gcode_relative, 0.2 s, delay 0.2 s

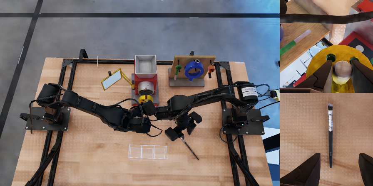R -81 -199 64, -41 -29 -87, 57 -82 1, 32. L 37 -1 152, 68 -49 -54, -5 71 -70, 17. Camera -308 19 1022, 43 1 -91, 2 -100 0

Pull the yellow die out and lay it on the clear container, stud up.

T1 G91 G1 X0.0 Y-0.3 Z-0.4 A0.0 B0.0 C0.2 S33.7
T2 G91 G1 X-35.6 Y17.4 Z2.6 A1.5 B16.4 C2.0 S0.0
